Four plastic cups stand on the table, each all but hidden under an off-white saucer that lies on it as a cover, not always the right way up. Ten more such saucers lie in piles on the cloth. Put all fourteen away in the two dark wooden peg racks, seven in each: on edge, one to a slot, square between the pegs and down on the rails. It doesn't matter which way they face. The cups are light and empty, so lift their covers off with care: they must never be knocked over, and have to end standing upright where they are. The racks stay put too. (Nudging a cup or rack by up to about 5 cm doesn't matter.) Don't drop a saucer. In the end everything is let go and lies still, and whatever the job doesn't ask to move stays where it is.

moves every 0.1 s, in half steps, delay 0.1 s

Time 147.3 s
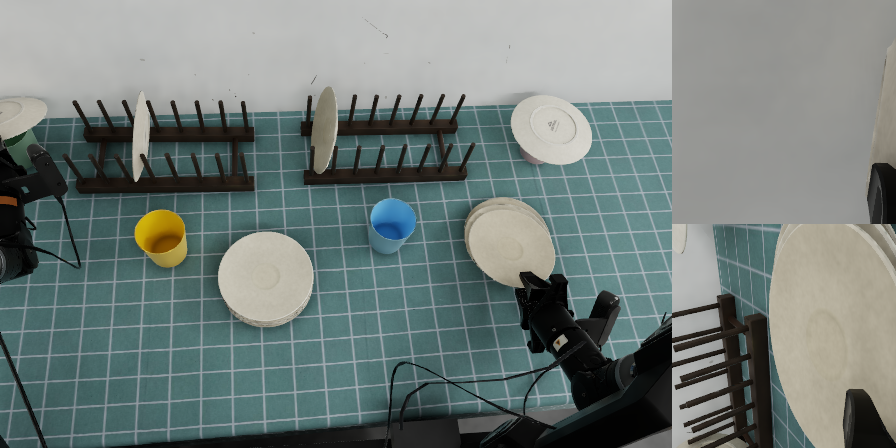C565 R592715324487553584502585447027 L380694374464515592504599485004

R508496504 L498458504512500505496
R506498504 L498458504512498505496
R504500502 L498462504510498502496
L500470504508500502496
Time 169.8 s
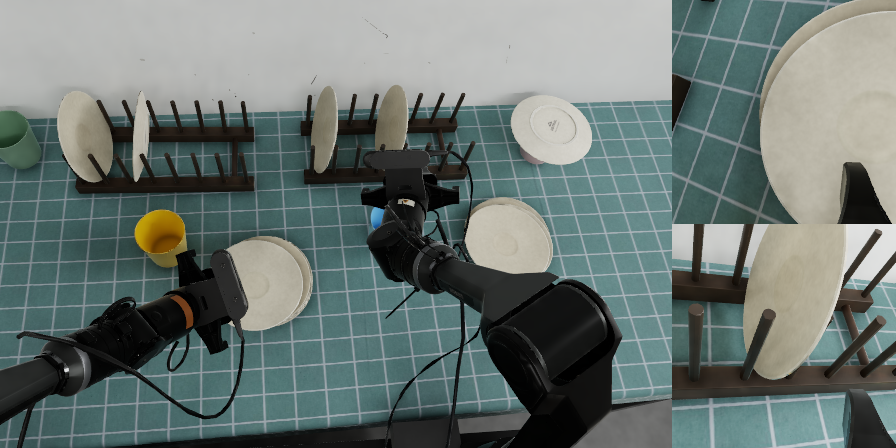C565 R547695361527553580594466491028 L475707318543575551533539414028

R541506428484484461500 L481496481527528517500
R543506424482482459500 L479498481529530519500
R545508426482482457500 L479500481529530519500
R545510426480482457500 L481500479529530519500
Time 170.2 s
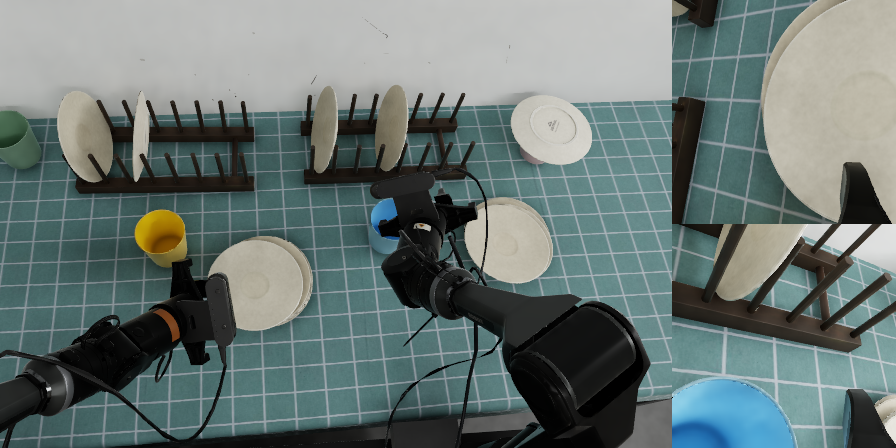C565 R554696351531555577586448502028 L472706314544572554516553417028

R545512428480482459500 L483504479529530519500
R545514428480482459500 L483506479529532521500
R545516430480482459500 L485508479529532521500
R545516430480482459500 L485510477529532521500
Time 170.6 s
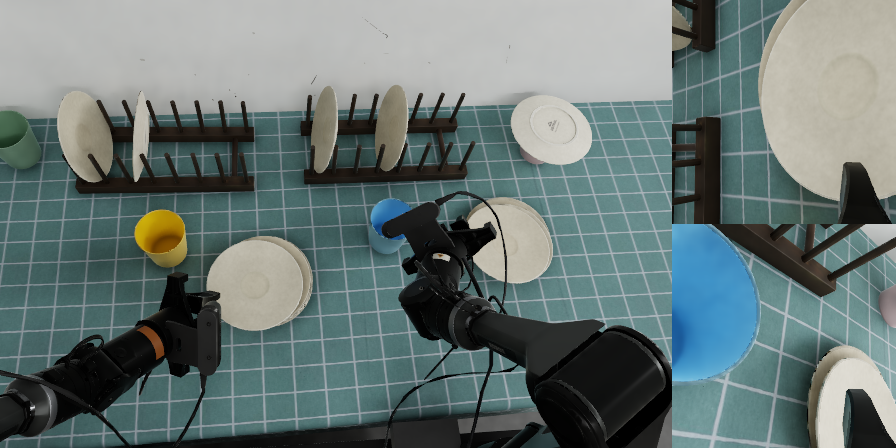C565 R563698339537556574568429519028 L469707310547567557494567426028

R545516432480482459500 L485512477529532521500
R543516436480484463500 L487512477527528521500
R530510453485488473500 L491508486521520515500
R526510461487490477500 L493508488517518513500
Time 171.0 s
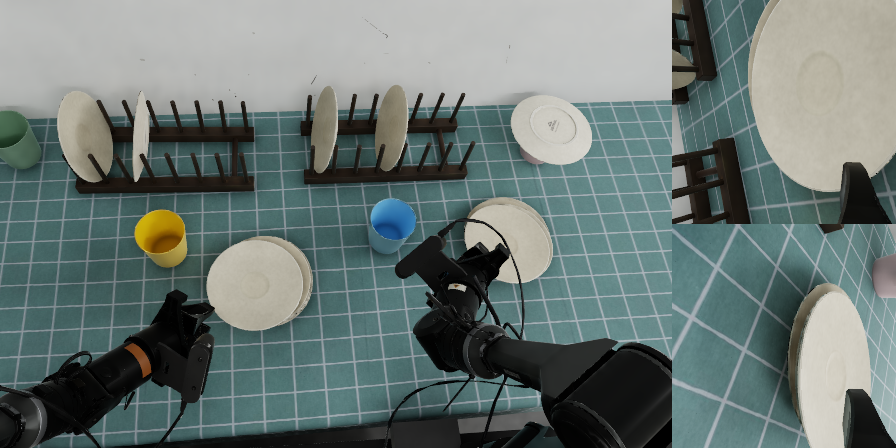C565 R570701330542557571552421532028 L467709306549564559477575438028

R522508465489492479500 L492506490514514511500
R521508467489492481500 L495510488512514511500
R519508471491492484500 L495510488510512510500
R513506477495494488500 L496510492508510508500
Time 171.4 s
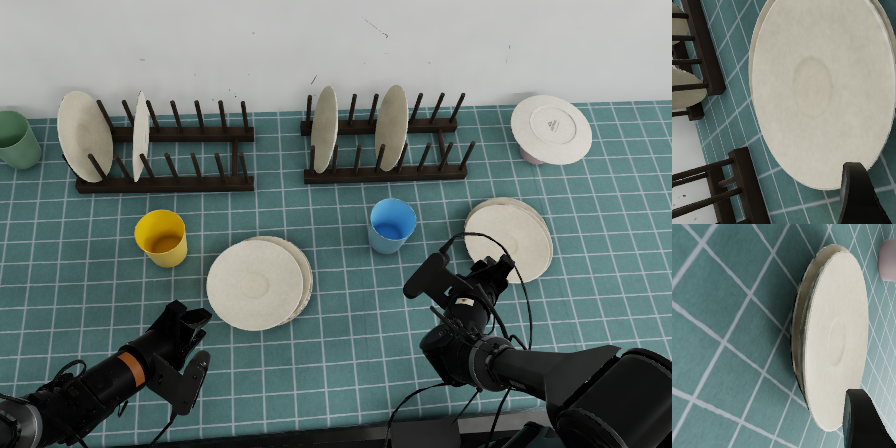C565 R574702324546557568541418541028 L466709304551561560468579447028

R509506482494496490500 L496510492506508508500
R507508486494496492500 L496510492506508508500
R509512484492496490500 L494512492506508508500
R509516482492496490500 L494512492506508508500
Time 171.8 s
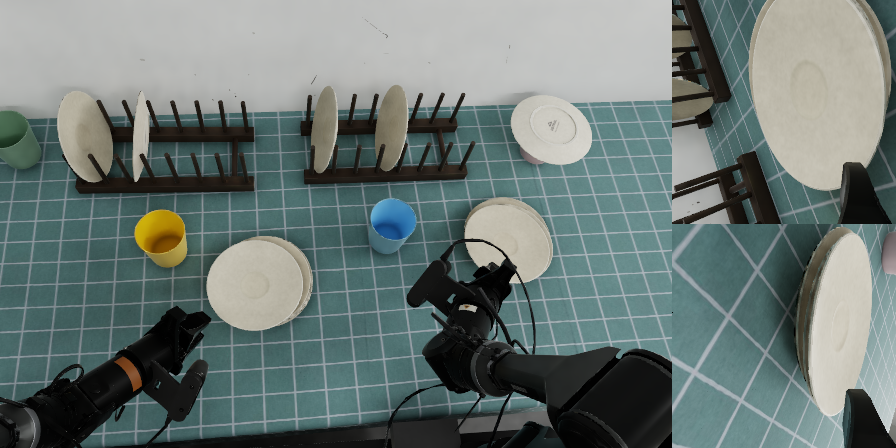C565 R575703323547557568537418543028 L465709303552560561463580452028

R509516482492496490500 L496512492504508508500
R507510488494496492500 L496510494502506506500
R502506492496498496500 L498510496
R500502494 L498510496
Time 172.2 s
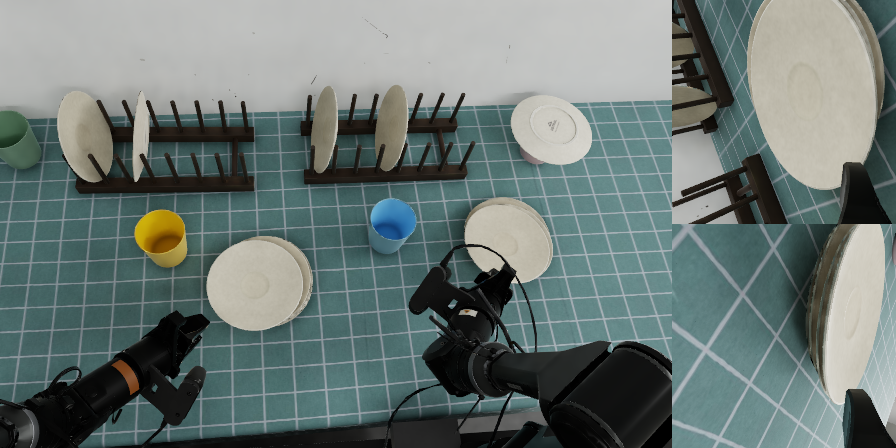C565 R576705321548557566534418546028 L465710303552560561461580455028

R500502494 L498510496
R500502494 L498510496
R500502496 L498508498
R500502496 L498504500
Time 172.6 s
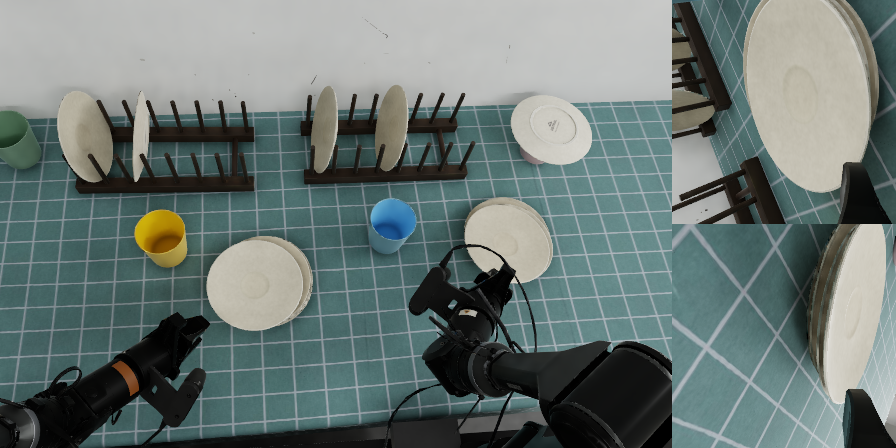C565 R576705321548557566533418547028 L465711302552561560459579455028

R502502496
R502502496
hold
hold
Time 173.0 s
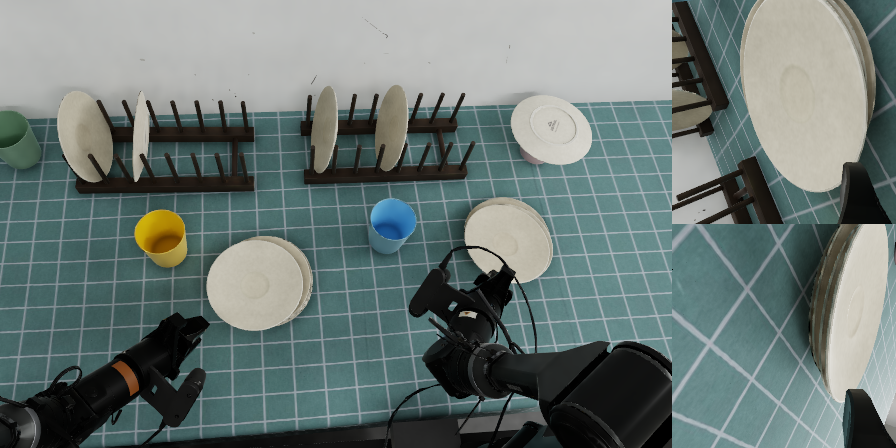C565 R576705321548557566532418547028 L465711302552561560459579455028

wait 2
R502512504502502498500 L504510504502502500500
R502524510504504496500 L508520510504506498500
R501536516506504494500 L511524515506508498500
R497540520508504496500 L515522517508510496500
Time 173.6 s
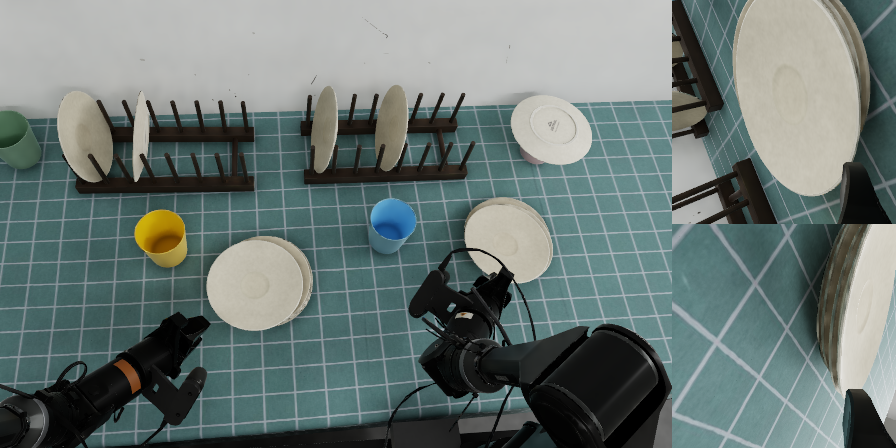C565 R577709321552556565531417546028 L465714304553561559459579456028

R497542530508502498500 L517516521508508494500
R498538536508500500500 L519510525508506494500
R497526532508498502500 L519502523506504494500
R503514532506498504500 L519498523506502496500
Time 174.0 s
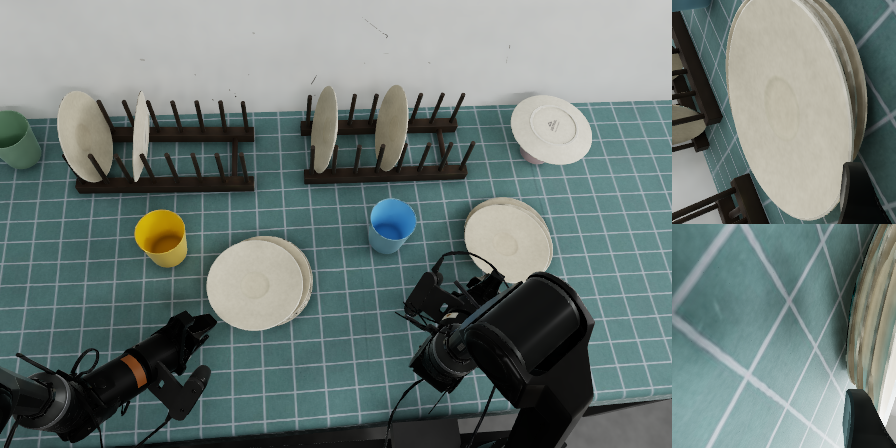C565 R578715323554554565530416545028 L467717306556559559459581458028

R507504532506500504500 L519496523
R509502532 L519494523
R507500528 L517494521
R503500522 L511496515
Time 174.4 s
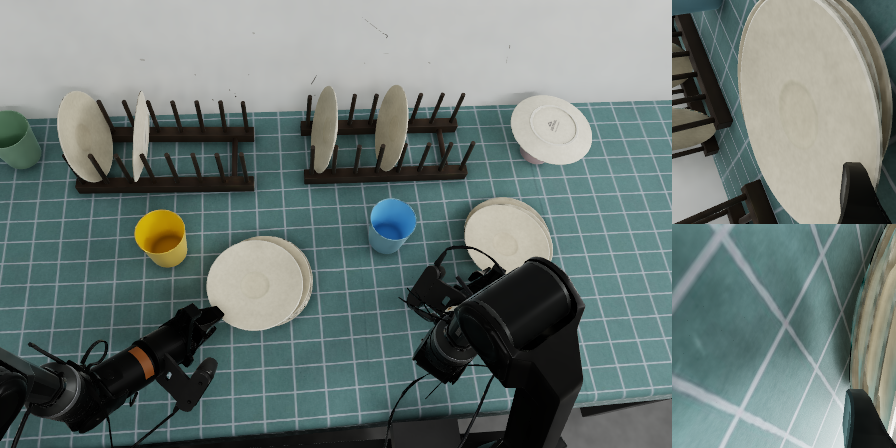C565 R580717327553553566531415543028 L470717309557556560460583461028

R503496520 L510500510
R505496520 L512500511
R505494522 L513498513
R505494522 L513498513
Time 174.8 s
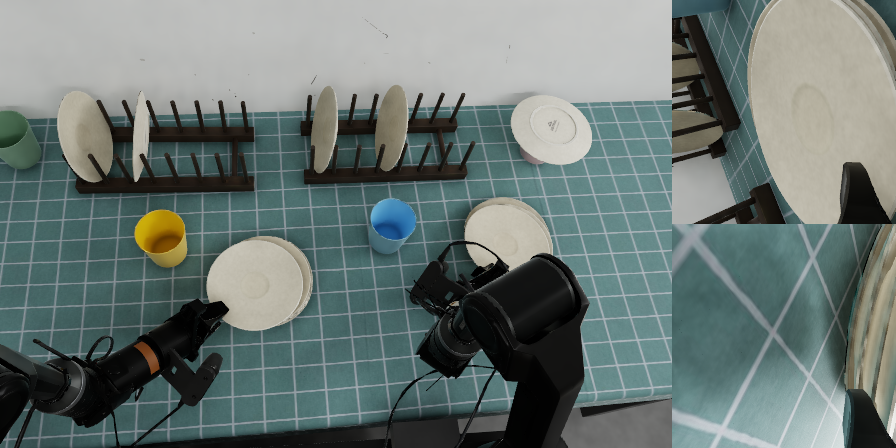C565 R581717329554553566532415543028 L471717310557556560459583461028

R501494518 L508500508
R497496514 L506500506
R495496512 L504500504
R494496510 L504500504
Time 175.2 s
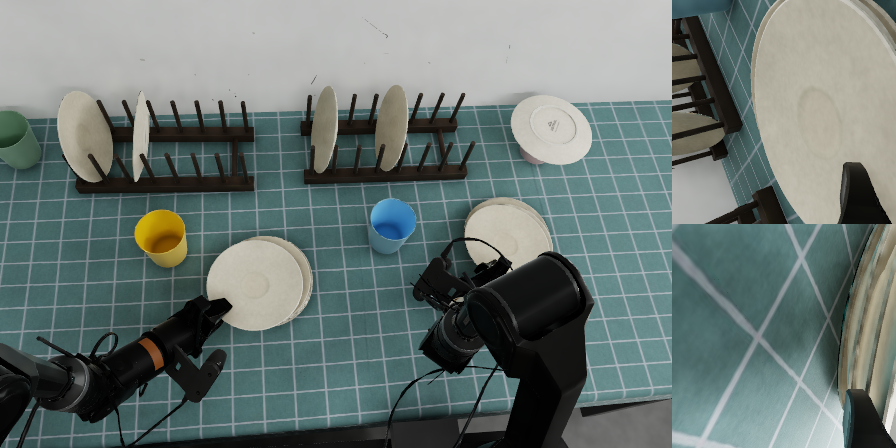C565 R582717330554553566531415543028 L472716311557556560459583461028

R494496510
R494496510
R496498508
R498500506
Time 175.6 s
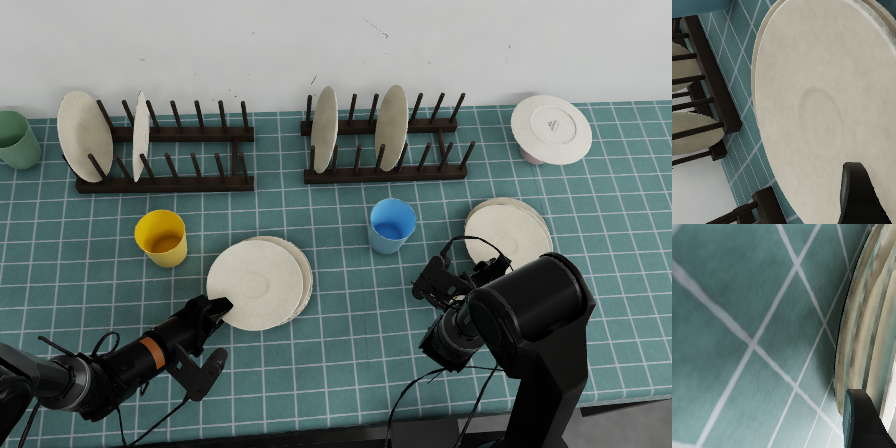C565 R582717331553553566531415542028 L473717312557557560459582461028

R498500502
hold
hold
hold
R500500500500500500473 L500498500500502500472
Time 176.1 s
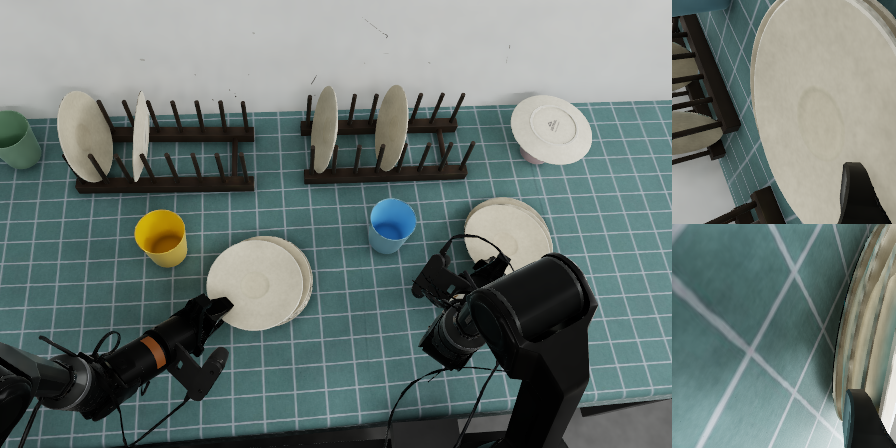C565 R581717331553553566531415542028 L473717312557557560459582460028

R500498500500500500473 L500498500500502500472
R500498500500500498487 L500498500500502500486
L500496500502500500495
R500488500 L500484498502500500495
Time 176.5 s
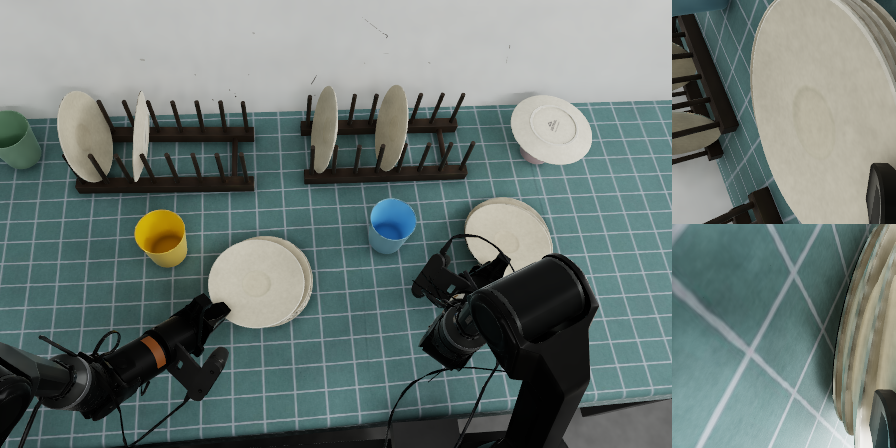C565 R581717331553553566532415542004 L473717312557557559459582460005

R500478498 L496472500502500500495
R500466498 L496458496
R498458496 L496452494
R498456494 L496444494
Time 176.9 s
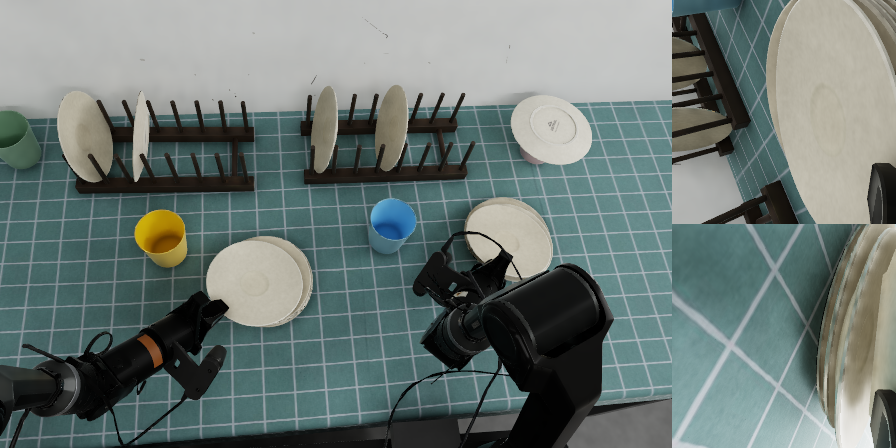C565 R581713331553553566532415543003 L472712312557557560459582461003

R500450496 L496440494
R502462498 L500450502
R502476500 L504466506504498494497
R502486504 L506478506504498494497
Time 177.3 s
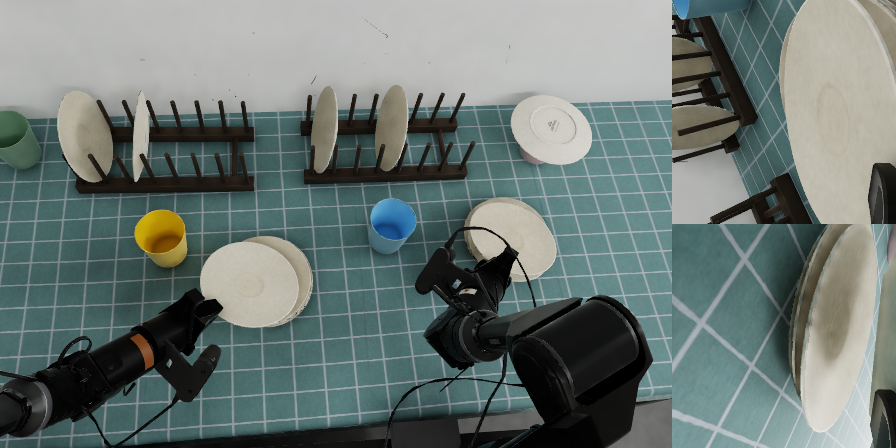C565 R581708330553554566532416544003 L471706310556560558457580459003

R500488504 L506480508506500494497
R500488506 L508480508506500494497
R502488506 L508480508506500494497
R502490506 L508482508506500494497
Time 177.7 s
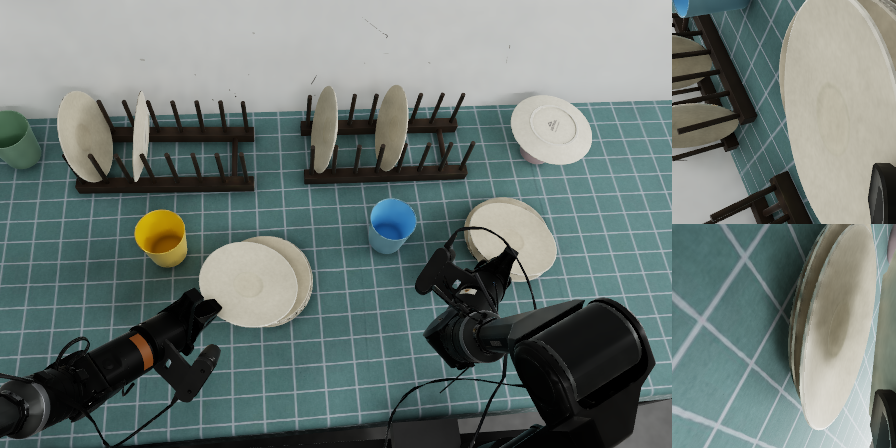C565 R581708330553554566532416544003 L471705310555559559457581459003

R502492504 L506486506504500494497
R504492502 L504490504
R502494502 L504494502
hold
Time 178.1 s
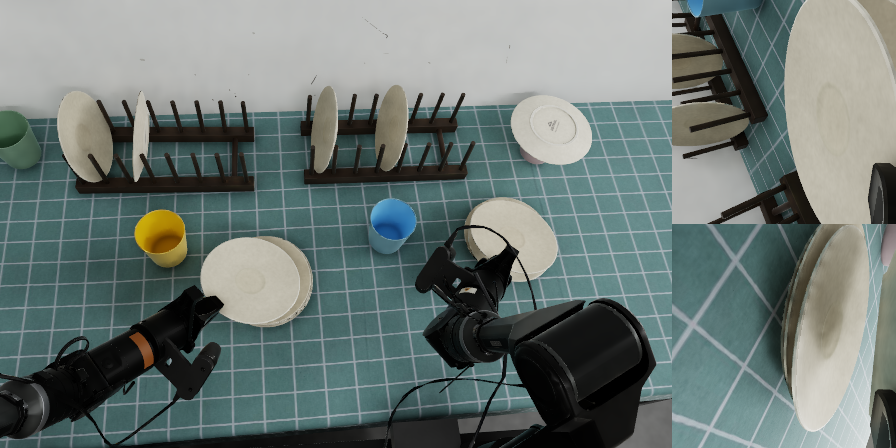C565 R581707330553553566531415543003 L471704310557557559459582460003

hold
hold
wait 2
R496492506504498508498 L492494508504500506497
R491484512507496514498 L487486513505500512497
